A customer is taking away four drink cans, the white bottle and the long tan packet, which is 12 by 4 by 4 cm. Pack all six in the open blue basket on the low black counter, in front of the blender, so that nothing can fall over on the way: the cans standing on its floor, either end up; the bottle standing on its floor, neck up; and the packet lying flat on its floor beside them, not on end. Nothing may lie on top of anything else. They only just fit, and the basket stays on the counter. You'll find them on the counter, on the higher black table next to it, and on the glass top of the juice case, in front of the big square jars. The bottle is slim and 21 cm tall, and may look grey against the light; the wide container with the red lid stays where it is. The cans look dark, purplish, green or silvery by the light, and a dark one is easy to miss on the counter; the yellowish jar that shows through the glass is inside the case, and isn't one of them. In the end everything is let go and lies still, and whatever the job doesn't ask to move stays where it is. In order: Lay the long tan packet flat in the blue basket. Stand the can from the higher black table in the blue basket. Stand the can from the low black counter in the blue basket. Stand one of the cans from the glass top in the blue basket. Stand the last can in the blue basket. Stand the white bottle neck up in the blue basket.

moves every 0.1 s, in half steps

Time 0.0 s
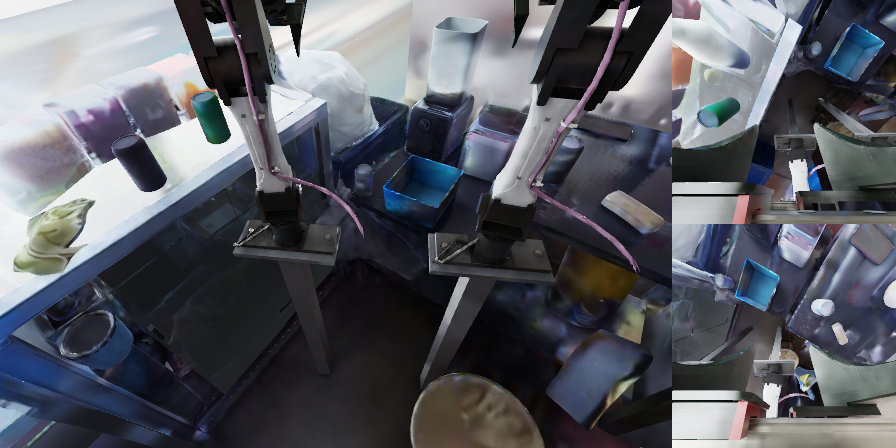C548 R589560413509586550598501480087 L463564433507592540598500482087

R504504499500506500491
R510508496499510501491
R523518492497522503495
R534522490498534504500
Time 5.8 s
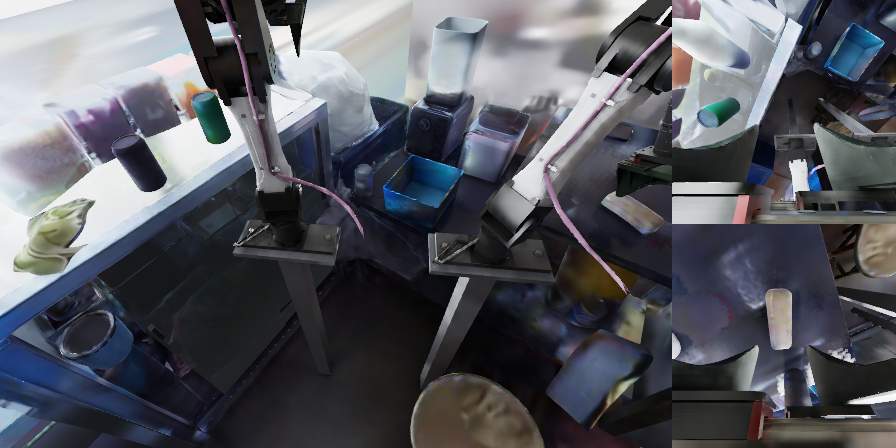C548 R657630381513594469405503468079 L463564433507592539598500482087

R513524490500498500500
R512540486
R505544485
R493546484497494506500
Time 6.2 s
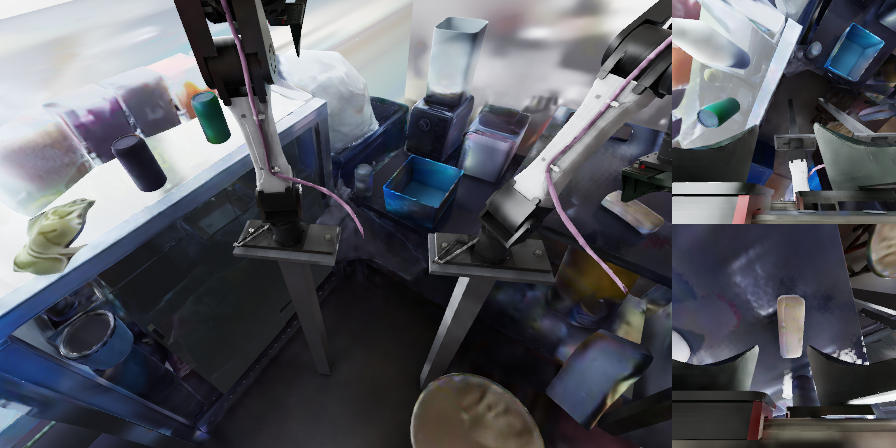C548 R662634380517594471405507469079 L463564433507592539598500482087

R482544481497494508500
R475536482495494510500
R476532484495494510500
R478532488495494510500
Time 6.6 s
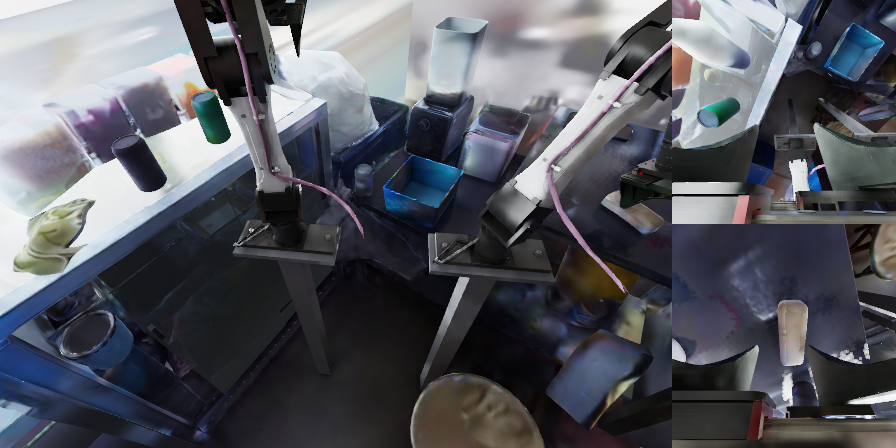C548 R662637379517594471405507469079 L463564433507592539598500482087

R476534487495496510500
R475536485495496510500
R476534484497496508500
R476532484497496508500
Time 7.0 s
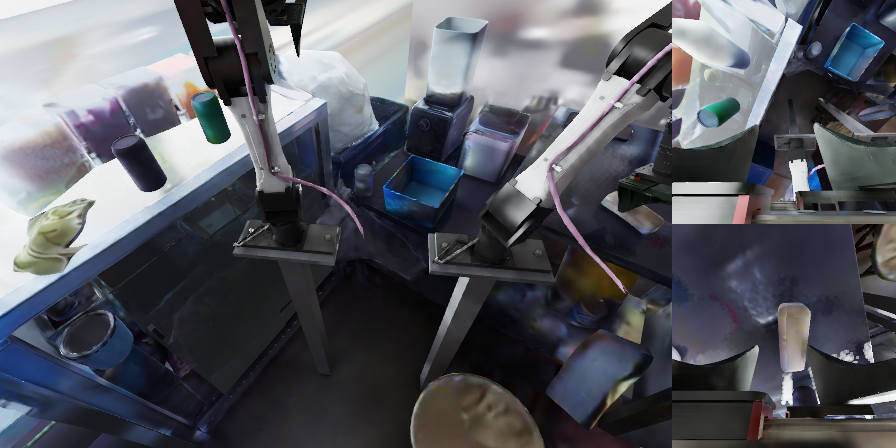C548 R663640379517594471405508468079 L463564433507592539598500482087

R475526485495496510500
R475522488495496510500
R475518488497496508500
R476516489497496508500
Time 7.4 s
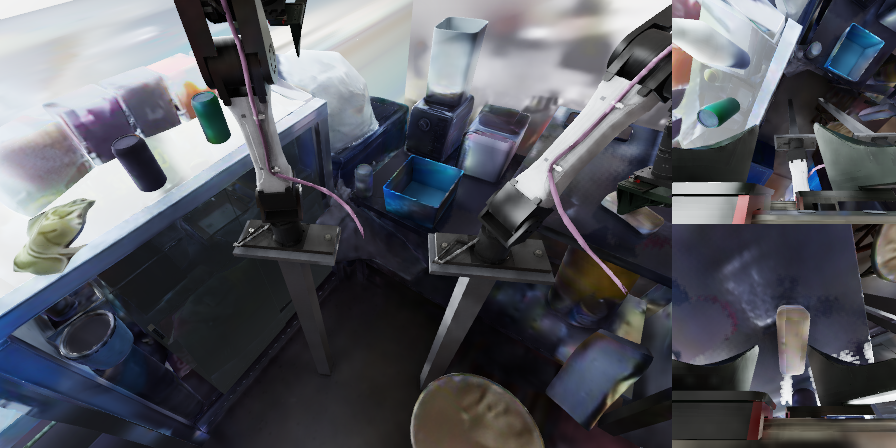C548 R663641378517594471405507468079 L463564433507592539598500482087

R476516489497496508500
R476514489497496508500
R480512491498498507500
R487506495
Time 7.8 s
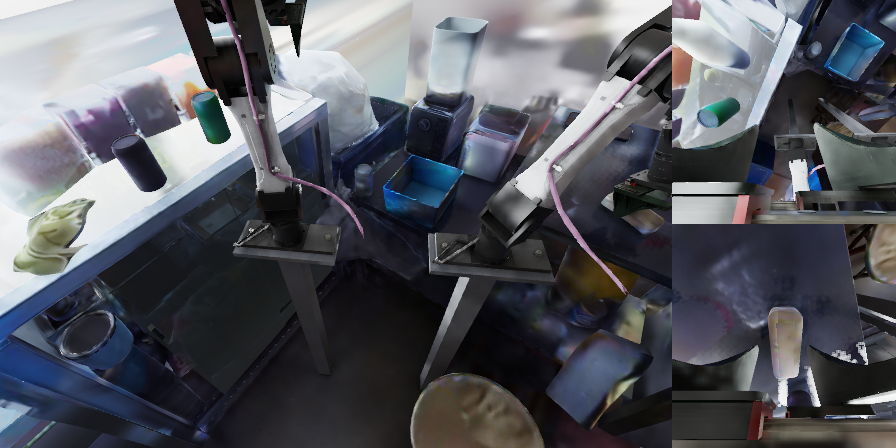C548 R660643377514594470406504467079 L463564433507592539598500482087

R493502498
hold
hold
hold
hold
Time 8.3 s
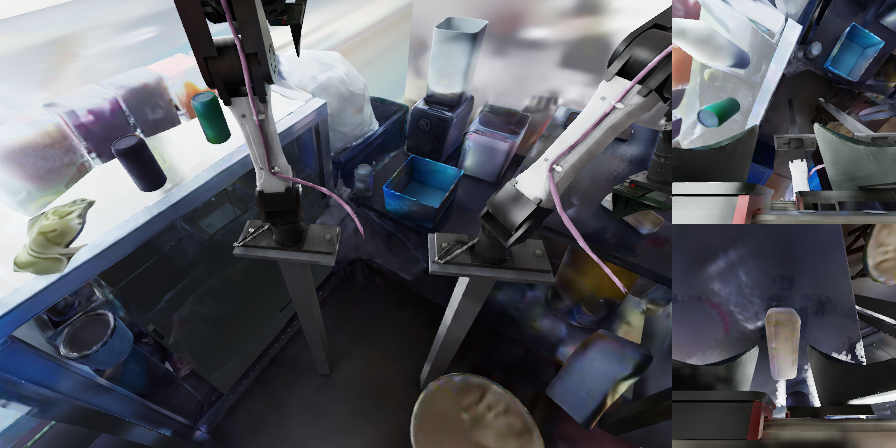C548 R660643377514594469406503467079 L463564433507592539598500482087

R500498503500500500460
R500498503500500500460
R501498501500500500460
R501498501500500500460
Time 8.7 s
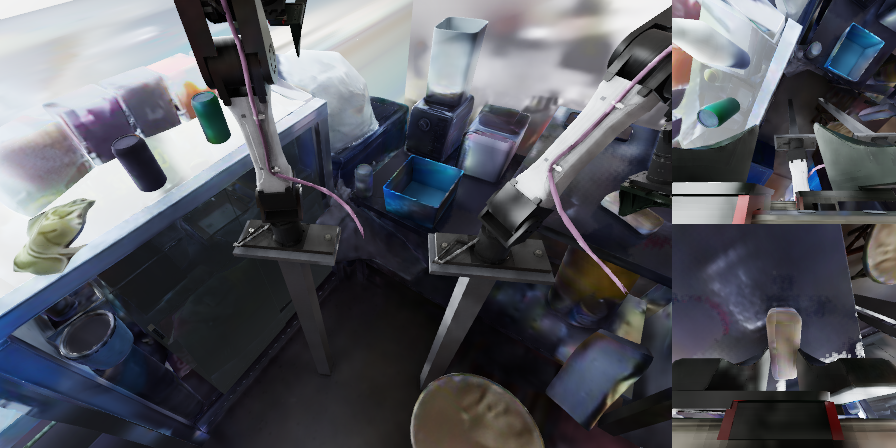C548 R660643377514594469406503467036 L463564433507592539598500482087

R501498501500500500464
R503498503501500499466
R503498503501500499466
R501498501500500500466
hold
R503498503
R503498503
R503498503
R506490503
R506482503
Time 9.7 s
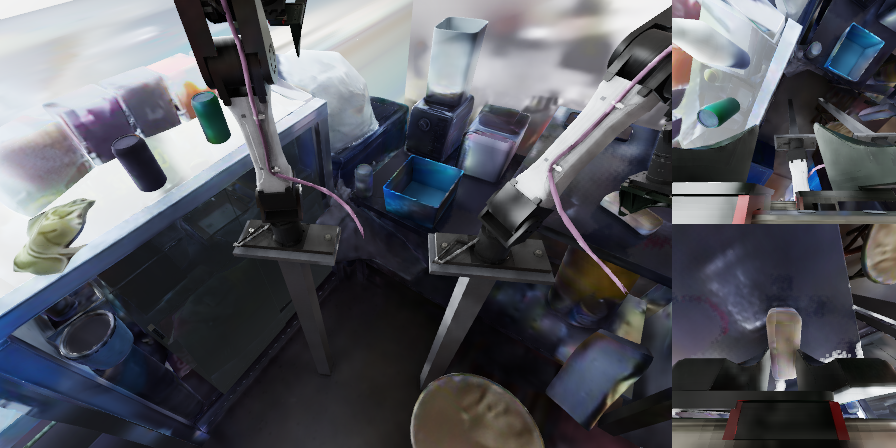C548 R659643377513594469406502467034 L463564433507592539598500482087

R513462507500498497490
R518442510503496494490
R518430516503486492490
R515420519503478492490
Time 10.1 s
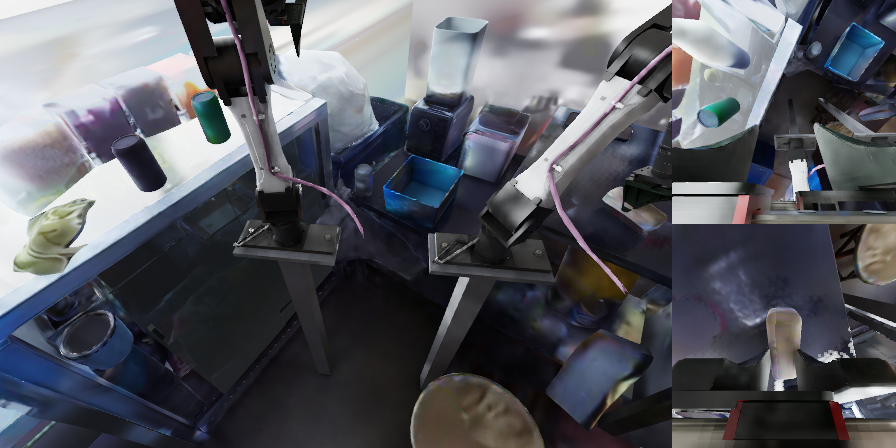C548 R658639376510594468406498465034 L463564433507592539598500482087

R506412524503464489490
R503410533505454487490
R489412538503446489490
R481420538500444492490
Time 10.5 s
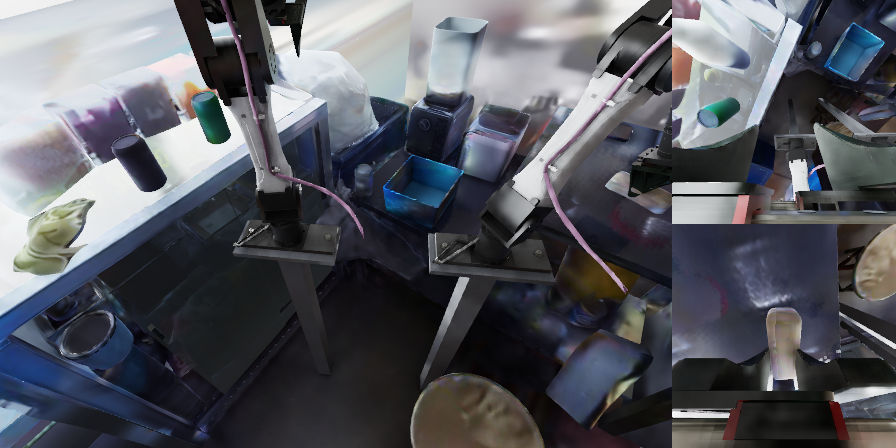C548 R657629381519594472416501446034 L463564433507592539598500482087

R472426537499442493490
R465432536497442494490
R459436533497442494490
R454442533496442496490
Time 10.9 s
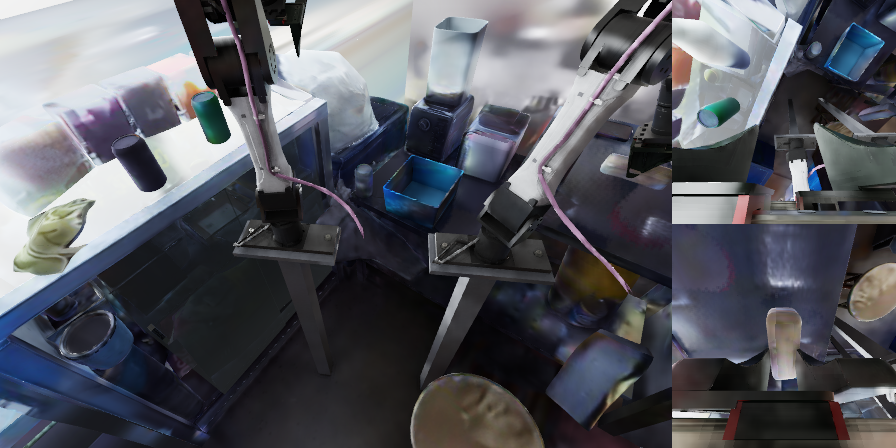C548 R653619387529593478434502425034 L463564433507592539598500482087

R450446531496442498490
R448450535496442498490
R447454534496442498490
R444456537497442497490
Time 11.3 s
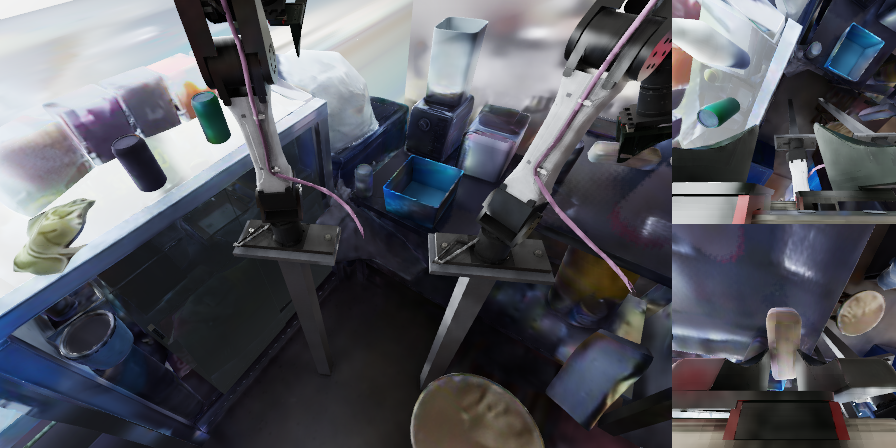C548 R646613393535592484459500409034 L463564433507592539598500482087

R444460537499442499490
R442462538499442499490
R442468538497442500490
R440470538497442500490
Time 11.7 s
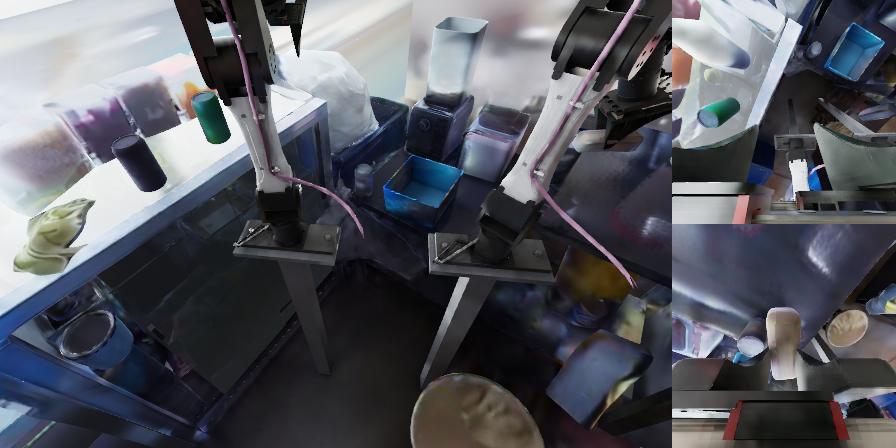C548 R638608400539592493487499401034 L463564433507592539598500482087

R440474538499444499490
R441476537499444499490
R441480539499444499490
R442484541499442499490
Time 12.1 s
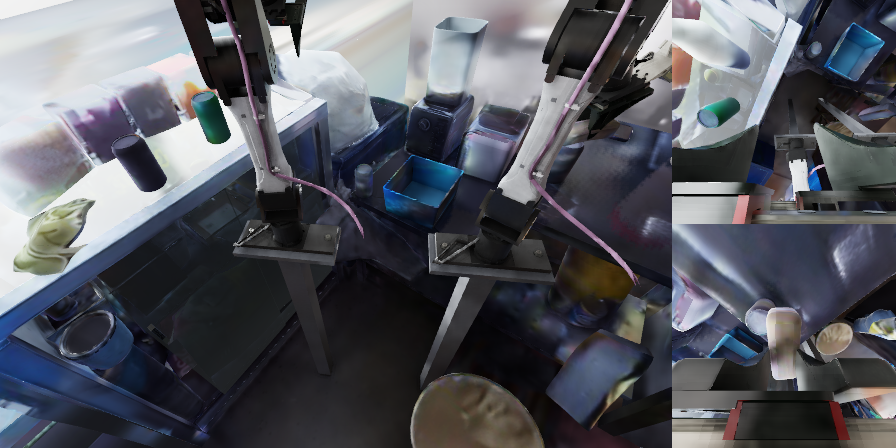C548 R629606407539592502515496401034 L463564433507592539598500482087

R442488544500442500490
R445490544501444499490
R445492547503444497490
R444494545503444497490
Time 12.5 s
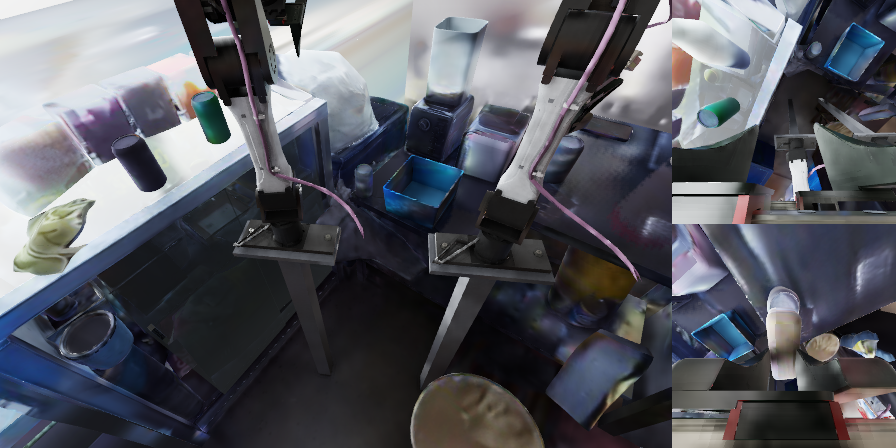C548 R621606414537592511542494410034 L463564433507592539598500482087

R442498546501442499490
R442502546501442499490
R442506546501442499490
R442512546500442500490
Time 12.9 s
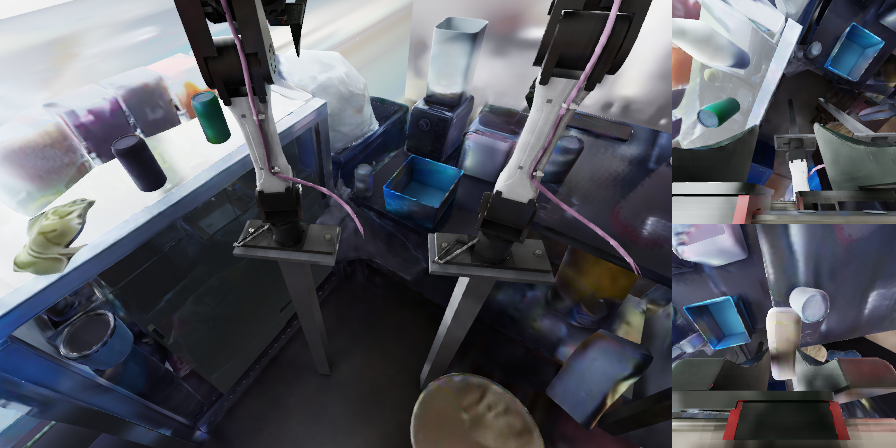C548 R612607422534592522566493425034 L463564433507592539598500482087

R441520548499444501490
R441526548497442503490
R438538548496442504490
R436546546494442503490
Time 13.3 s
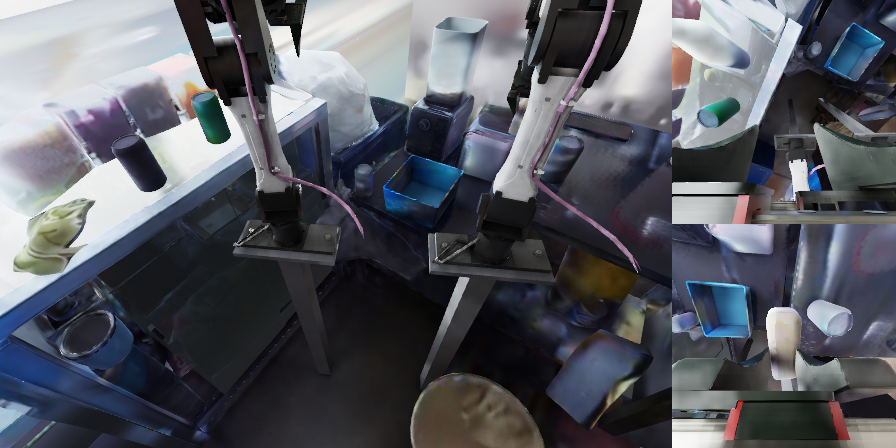C548 R604609430528591530584492447034 L463564433507592539598500482087

R435548545494442503490
R437550543494442503490
R437552543494442503490
R435554542494442503490
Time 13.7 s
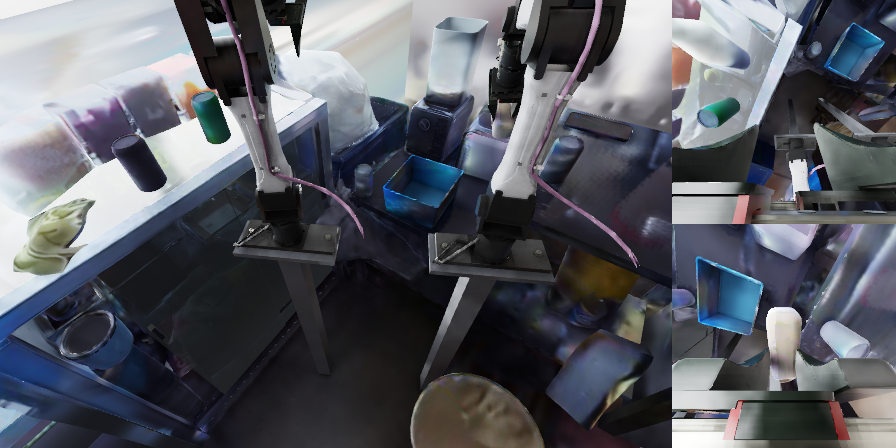C548 R595616438520592535596490473034 L463564433507592539598500482087

R432558539494442503490
R434560538494442503490
R434562535493440501490
R434562535493440501490
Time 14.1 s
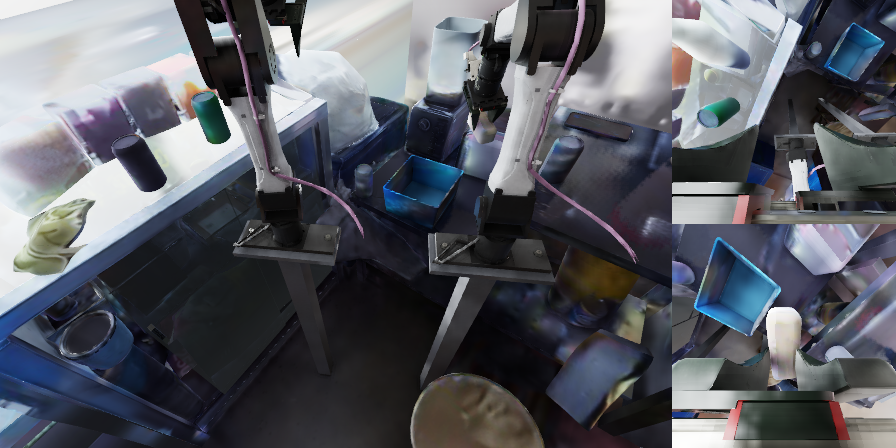C548 R586625445510592537599489501034 L463564433507592539598500482087

R435562536494440503490
R435560539497440503490
R438556542500440503490
R438552545501440501490
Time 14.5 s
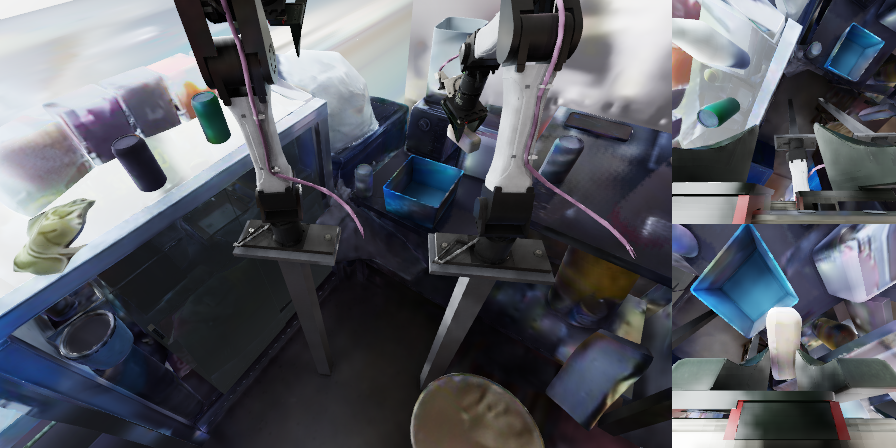C548 R578636449501594534595489529034 L463564433507592539598500482087

R438550548503440503490
R439546549504440502490
R455526540506456503490
R458524537506458503490
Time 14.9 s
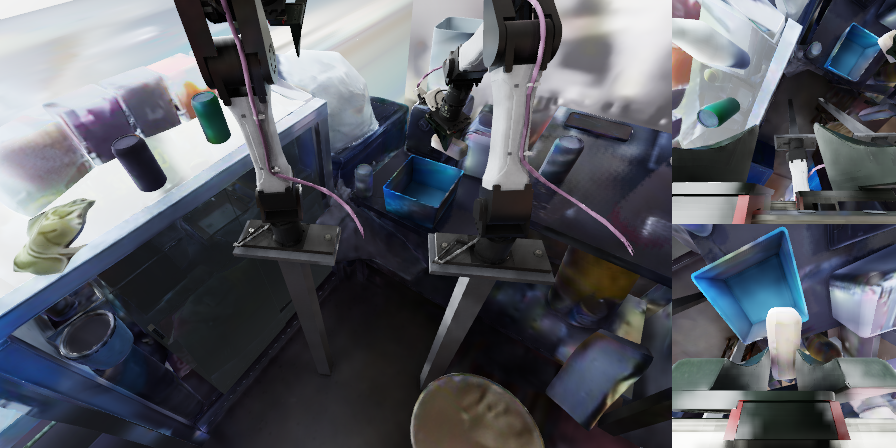C548 R572644453493595531585489552034 L463564433507592539598500482087

R461520540507460504490
R459524541507460504490
R465516527504470504490
R468512527504474504490
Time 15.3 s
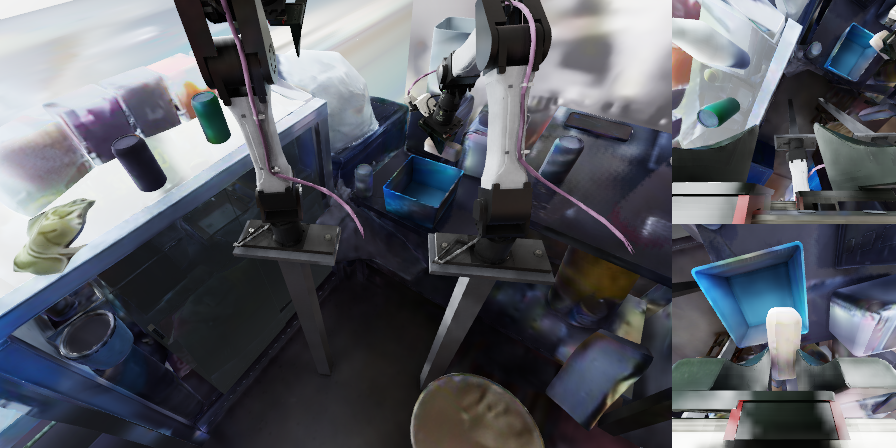C548 R569648456489595529576489564034 L463564433507592539598500482087

R471508530505476506490
R469510529505476506490
R470512523505478506490
R471512522504478504490
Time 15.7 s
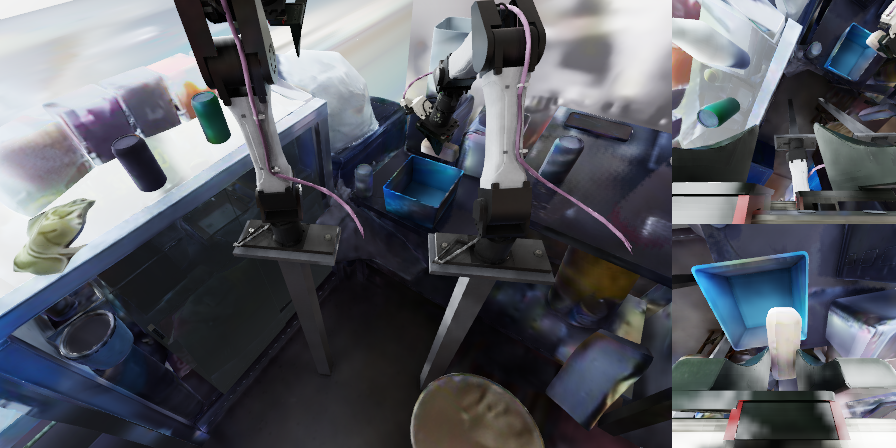C548 R567651458487595528570488571034 L463564433507592539598500482087

R474506522505484506490
R474506522505484506490
R472506523505482506490
R472506523505484506490
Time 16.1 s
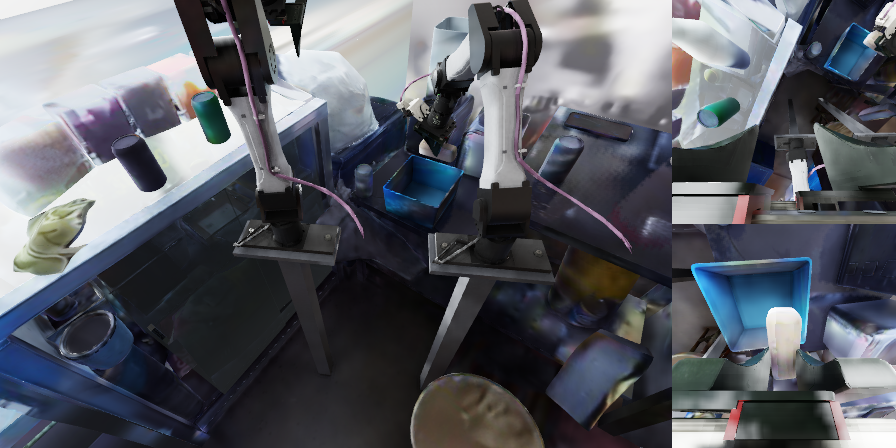C548 R566652458486595528565488575034 L463564433507592539598500482087

R475504521504486507490
R478500518504490507490
R480498516504492507490
R481498515504494507490
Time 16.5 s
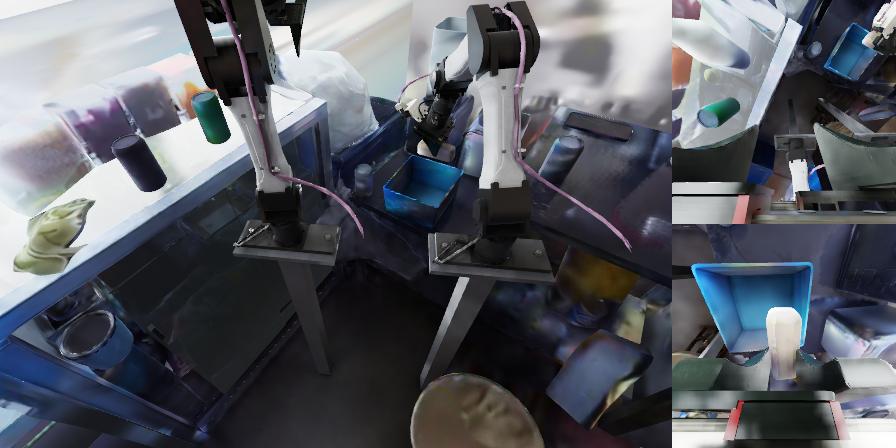C548 R565653459485595528563488577034 L463564433507592539598500482087

R481498512504494507490
R484498509503496506490
R488498508
R494500505
